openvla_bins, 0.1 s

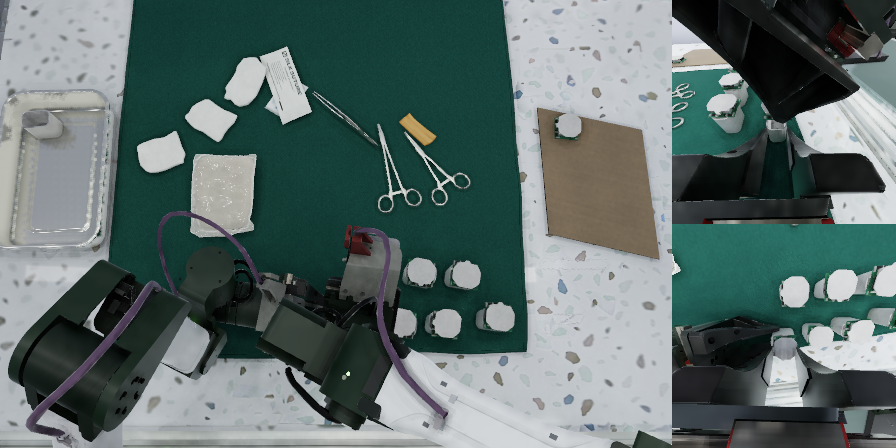R 28 132 760, 10 -27 96, 99 15 -6, 34. L 7 137 805, 98 17 1, -17 95 -25, 28. Camera 843, -2 -24 -97

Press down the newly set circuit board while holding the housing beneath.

128 128 128 128 128 128 67 128 128 128 128 128 128 43
